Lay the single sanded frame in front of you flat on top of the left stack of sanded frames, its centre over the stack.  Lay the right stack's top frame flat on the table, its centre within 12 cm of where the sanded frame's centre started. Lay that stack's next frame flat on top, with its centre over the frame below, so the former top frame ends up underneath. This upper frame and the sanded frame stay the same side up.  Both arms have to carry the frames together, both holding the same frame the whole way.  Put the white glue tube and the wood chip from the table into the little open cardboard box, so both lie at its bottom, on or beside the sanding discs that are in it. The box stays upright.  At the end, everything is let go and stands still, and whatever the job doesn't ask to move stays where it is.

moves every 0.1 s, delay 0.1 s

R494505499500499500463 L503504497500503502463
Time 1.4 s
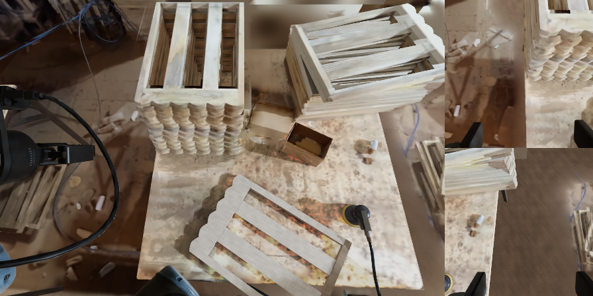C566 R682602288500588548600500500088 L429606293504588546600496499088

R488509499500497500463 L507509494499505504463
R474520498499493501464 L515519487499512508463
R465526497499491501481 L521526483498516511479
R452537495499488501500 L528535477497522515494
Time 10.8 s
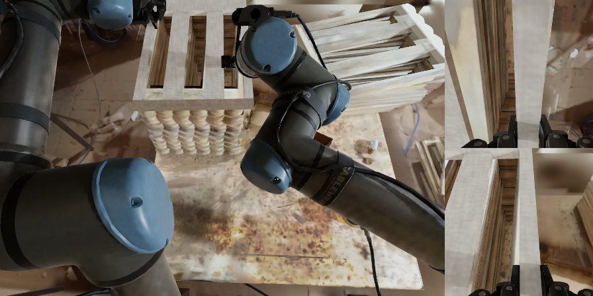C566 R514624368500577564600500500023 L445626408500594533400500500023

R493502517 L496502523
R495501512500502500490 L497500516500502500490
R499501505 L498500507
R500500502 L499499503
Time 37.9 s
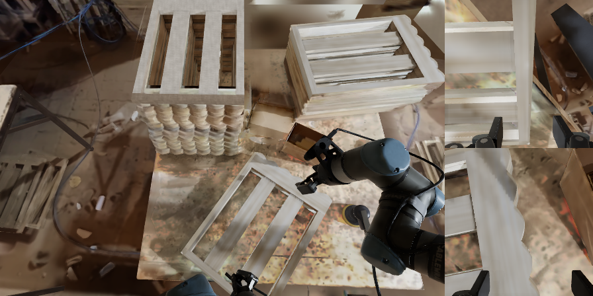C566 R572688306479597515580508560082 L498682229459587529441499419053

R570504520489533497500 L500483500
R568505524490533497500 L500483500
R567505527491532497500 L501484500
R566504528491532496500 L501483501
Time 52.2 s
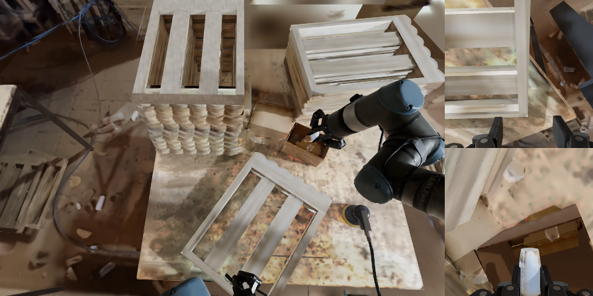C566 R572682338473595518557530424021 L498668229459587529441499419053

R491535506
R492527505
R495517503
R496513502
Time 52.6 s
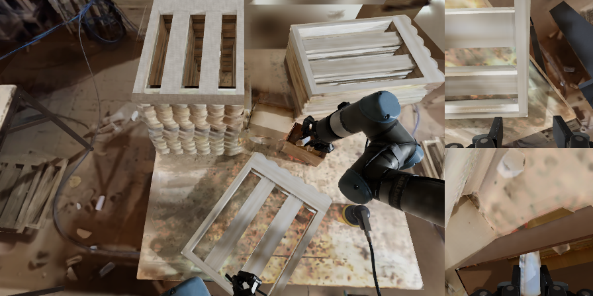C566 R569693340474595518557530424021 L498668229459587529441499419053

R498507501
R499504500
hold
hold
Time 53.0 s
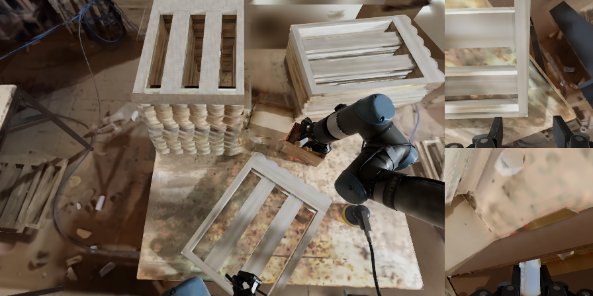C566 R568695340474595518557530424021 L498668229459587529441499419053

R500500500500500500514
R500500500500500500511
R500500500500500500511
hold
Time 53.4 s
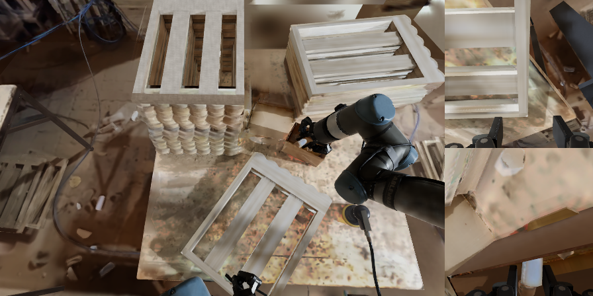C566 R568695340474595518557530424033 L498668229459587529441499419053

R501494499
R503489498
R507473495
R511462493
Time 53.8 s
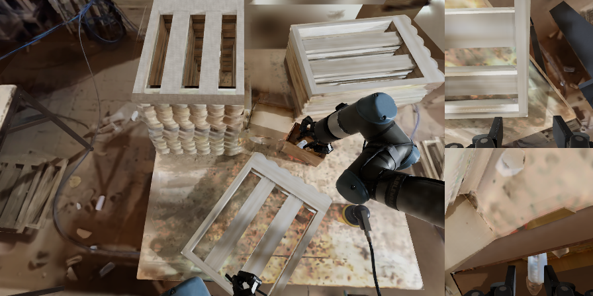C566 R569692339474595517557530424032 L498668229459587529441499419053

R514452491
R514451491
R511461493
R508473495
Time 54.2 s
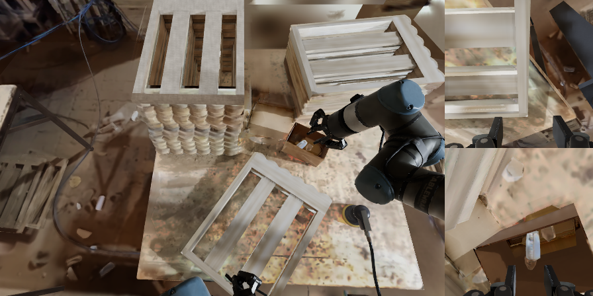C566 R574675336474595517557530424032 L498668229459587529441499419053

R504487498
R502493499
R501498501
hold
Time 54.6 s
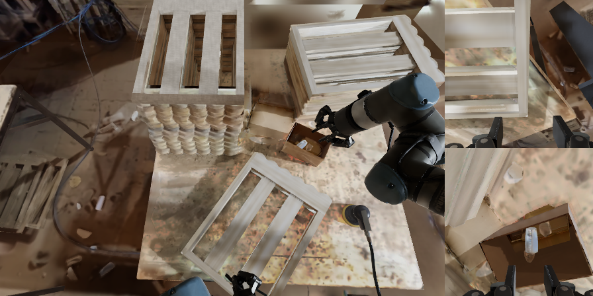C566 R575673336474595517557530424032 L498668229459587529441499419053

hold
hold
hold
hold
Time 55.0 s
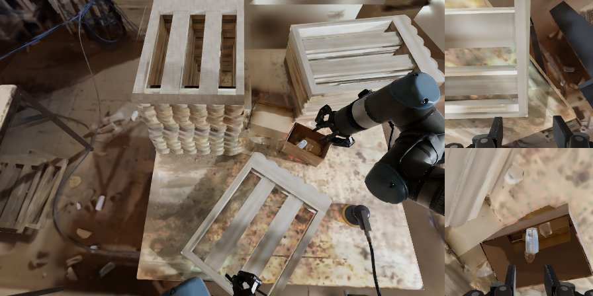C566 R575672336474595518557530424032 L498668229459587529441499419053

hold
hold
hold
hold
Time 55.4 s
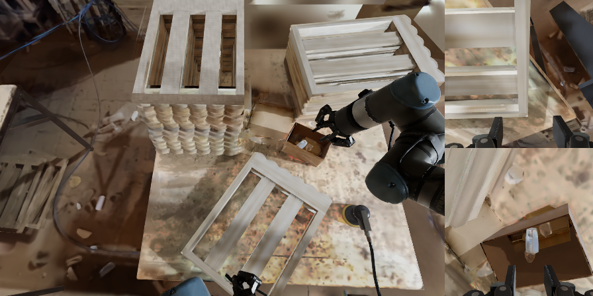C566 R575672336474595518557530424032 L498668229459587529441499419053

hold
hold
hold
hold
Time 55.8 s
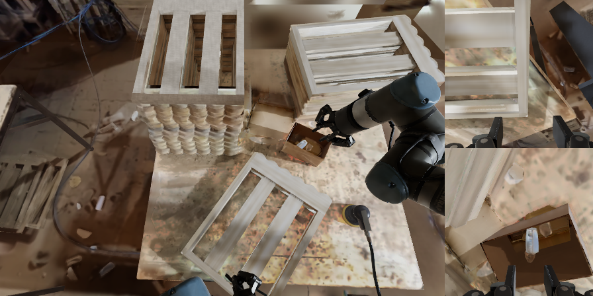C566 R575672336474595518557530424032 L498668229459587529441499419053

hold
hold
hold
hold
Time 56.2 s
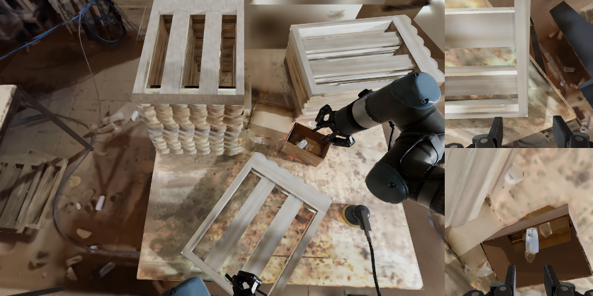C566 R575672336474595518557530424032 L498668229459587529441499419053

done
